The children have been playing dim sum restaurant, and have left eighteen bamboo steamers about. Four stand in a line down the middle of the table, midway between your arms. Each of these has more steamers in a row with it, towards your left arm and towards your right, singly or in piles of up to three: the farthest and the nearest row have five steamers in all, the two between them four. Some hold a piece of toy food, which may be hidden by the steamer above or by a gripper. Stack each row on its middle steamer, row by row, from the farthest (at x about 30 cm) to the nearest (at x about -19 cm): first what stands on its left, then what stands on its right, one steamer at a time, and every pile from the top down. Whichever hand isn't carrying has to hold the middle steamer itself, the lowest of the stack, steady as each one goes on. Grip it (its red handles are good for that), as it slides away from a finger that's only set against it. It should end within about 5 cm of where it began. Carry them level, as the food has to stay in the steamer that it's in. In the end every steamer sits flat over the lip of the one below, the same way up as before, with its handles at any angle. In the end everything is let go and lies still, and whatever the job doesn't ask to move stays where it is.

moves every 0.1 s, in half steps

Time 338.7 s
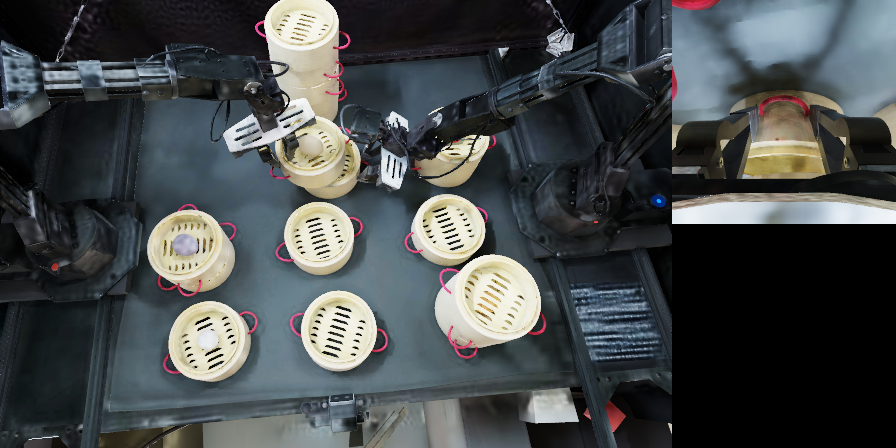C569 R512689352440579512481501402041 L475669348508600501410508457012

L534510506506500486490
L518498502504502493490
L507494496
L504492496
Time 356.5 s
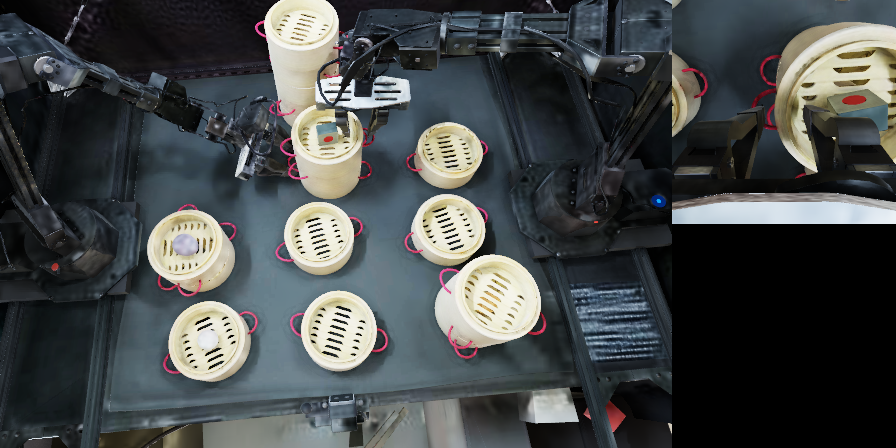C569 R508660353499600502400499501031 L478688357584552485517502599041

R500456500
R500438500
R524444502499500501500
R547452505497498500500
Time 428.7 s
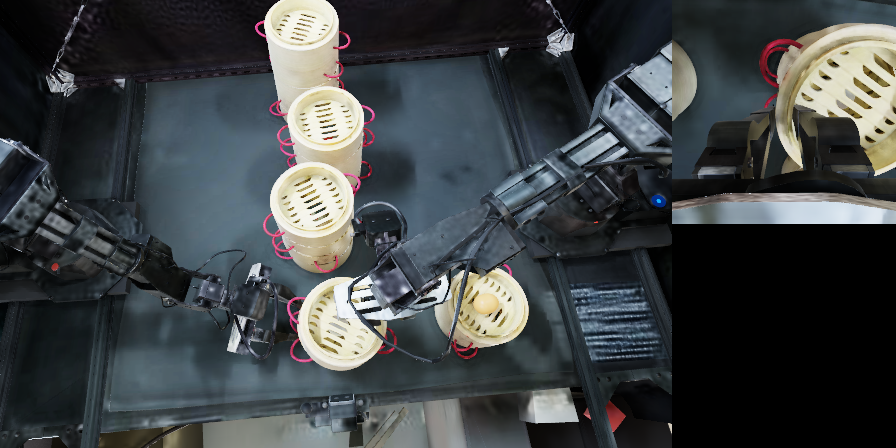C569 R515659271493600498402493484013 L483688274584552481521501598042

R497488503
R499488501
R499488501
R499494499
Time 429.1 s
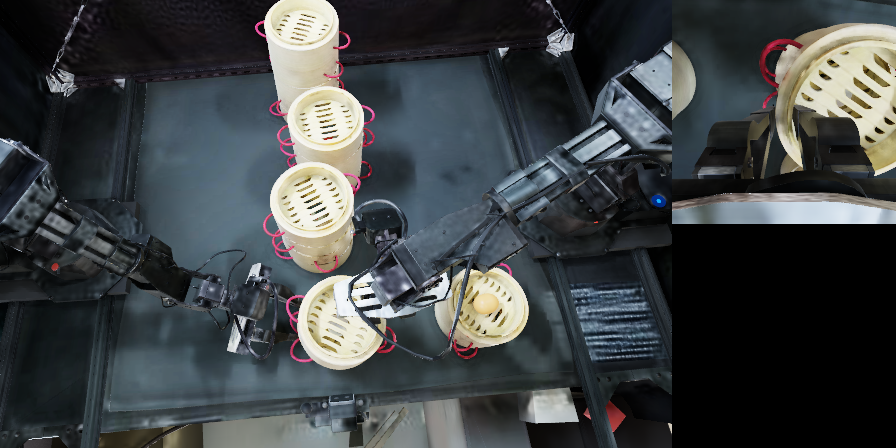C569 R514657272492600498402492485013 L483688274584552481521501598042

R500496500
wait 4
R497504508501500499490
R495508515503500497490
R496510510
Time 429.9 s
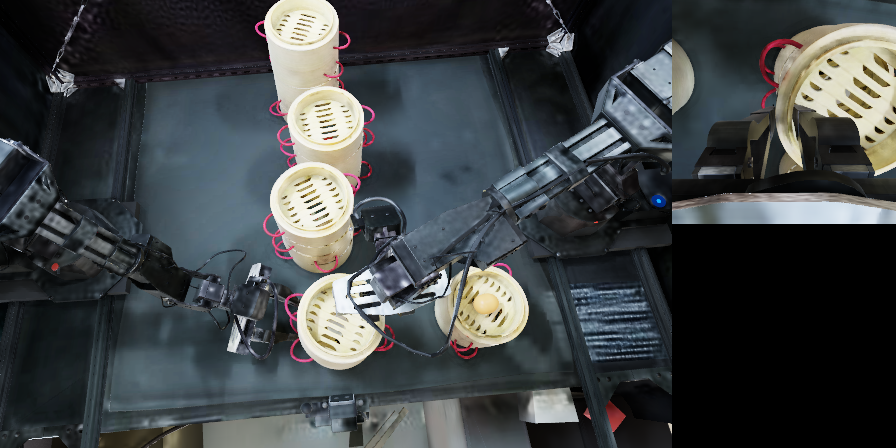C569 R514657273492600498402491484013 L483688274584552481521501598042

R494514503504502496490
R494518497504500493490
R492522494504500493490
R490518493504502493490
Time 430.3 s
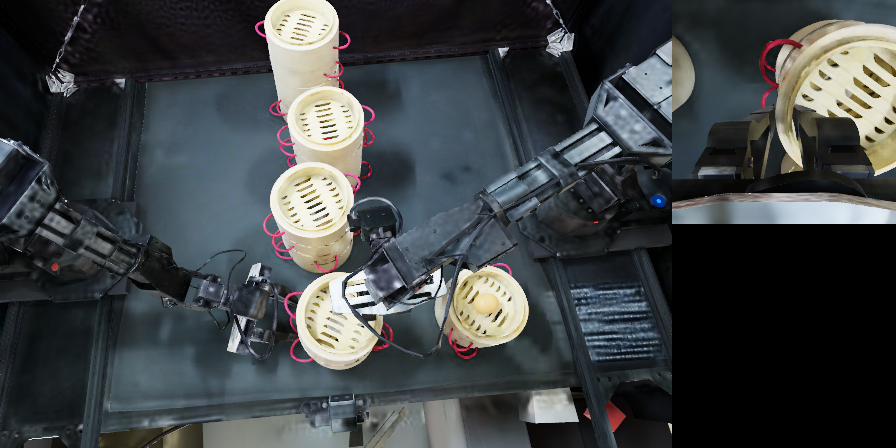C569 R513659273494600500401494485013 L483688274584552481521501598042

R487516493504500493490
R490512493504500490490
R494510494504500490490
R496510496504500493490
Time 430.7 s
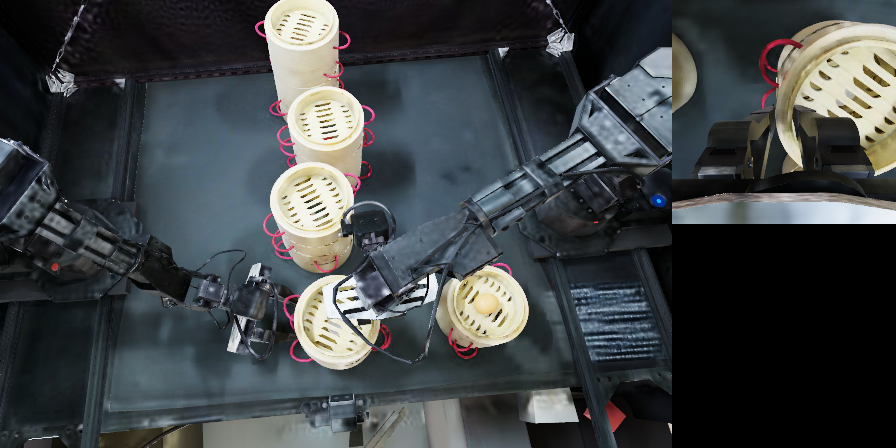C569 R513660273499600502401499485013 L483688274584552481521501598042

R496510496
R496508496
R496508499
R494508497
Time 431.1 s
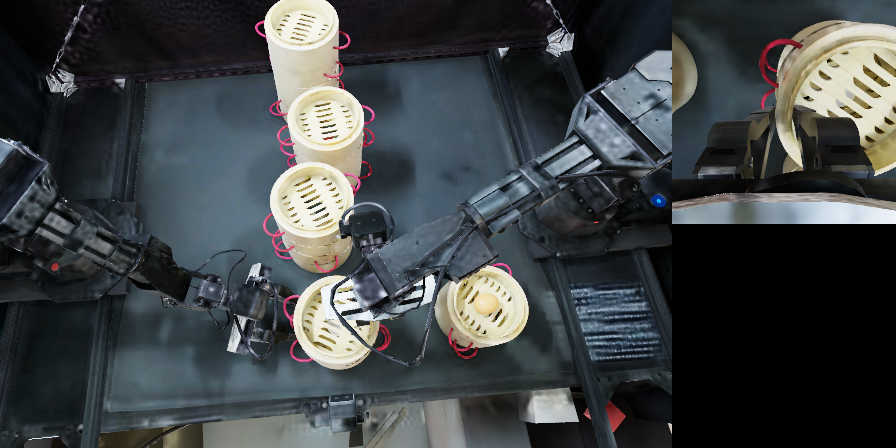C569 R512660272500600502401500485013 L483688274584552481521501598042

R497506497
R499504499
R501506499
R500504500
R500504500
R500504500
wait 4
R501502499500500500520
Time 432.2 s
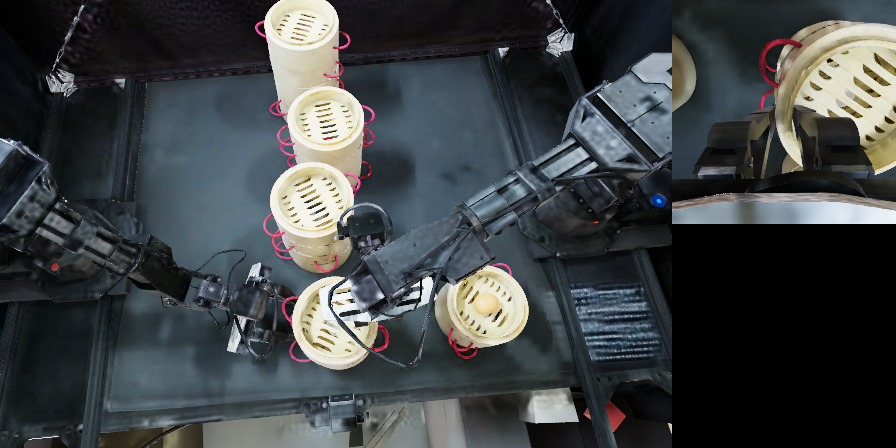C569 R512660272500600503401500485013 L483688274584552481521501598042

R500500500500500500520
R503488500500500500515
R503474500
R501452499
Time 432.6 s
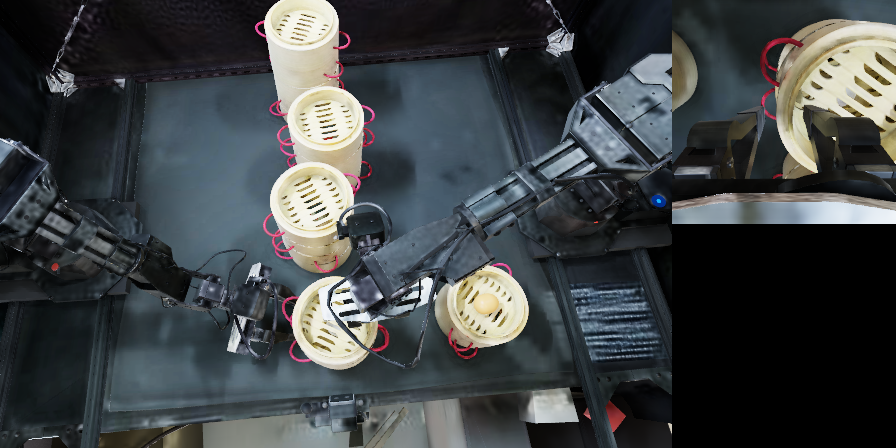C569 R512660272501600504401501485031 L483688274584552481521501598042

R500434497
R531434501500502500500
R562438504501502501500
R600456506504502501500
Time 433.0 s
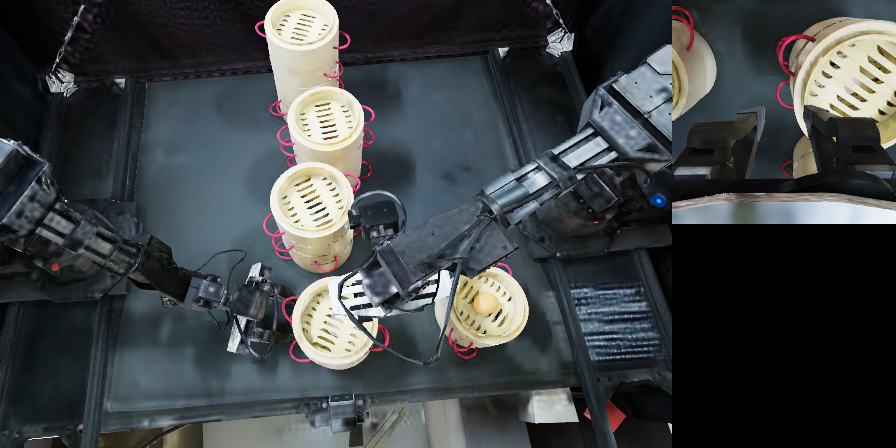C569 R518652273502600505401503487031 L483688274584552481521501598042

R624472508506500500500
R643490510503500503500
R651502515501500504500
R654516518497496508500
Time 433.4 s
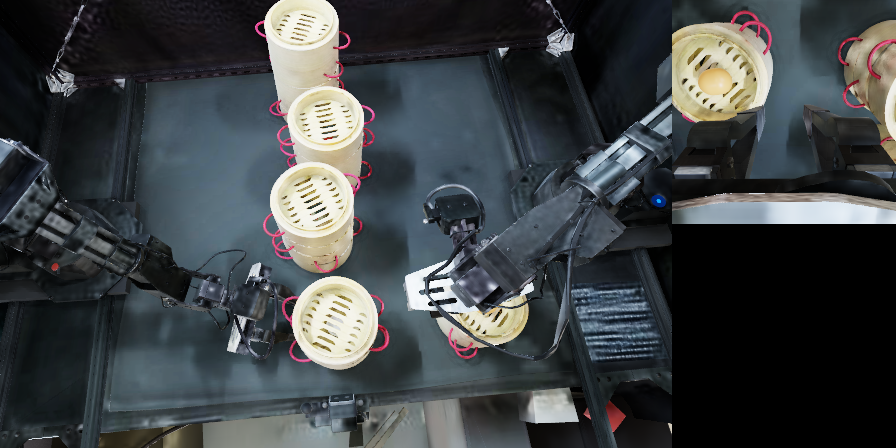C569 R542650275500600507401501488031 L483688274584552481521501598042

R652528520494494508500
R641542519491494506500
R630552519491494503500
R603562517494496500500
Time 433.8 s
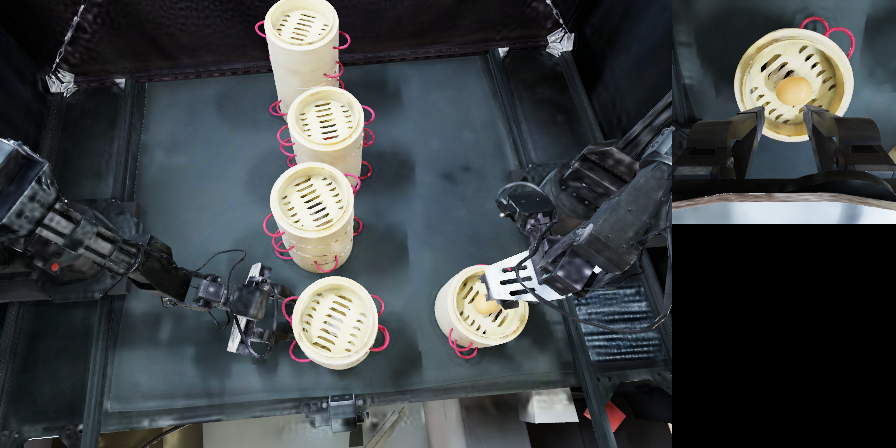C569 R566657278496600502401496486031 L483688274584552481521501598042

R579566516497498497500
R546546511
R523524506
R510510504
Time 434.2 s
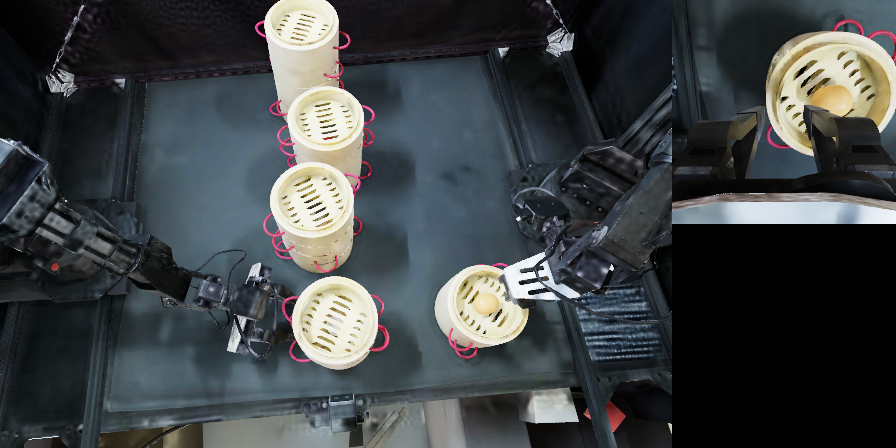C569 R572663279496600500401496485031 L483688274584552481521501598042

R508508503
R508508503
R508508503
R506506503
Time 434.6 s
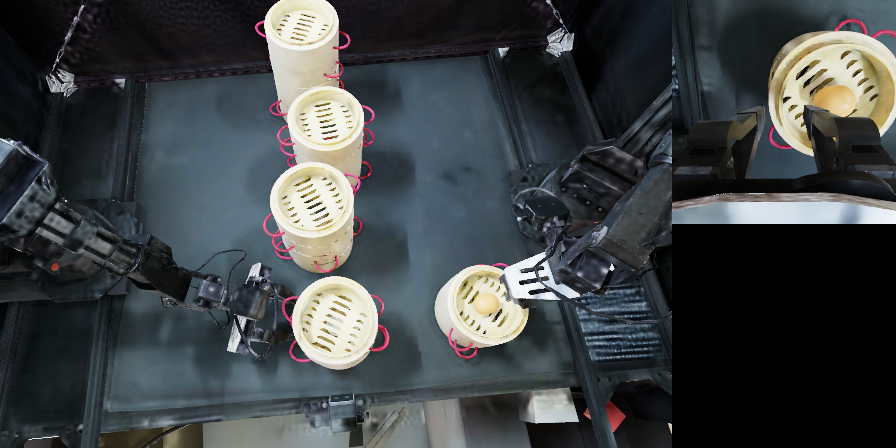C569 R573663279497600501401497485031 L483688274584552481521501598042

R506504503
hold
hold
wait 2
R500520500
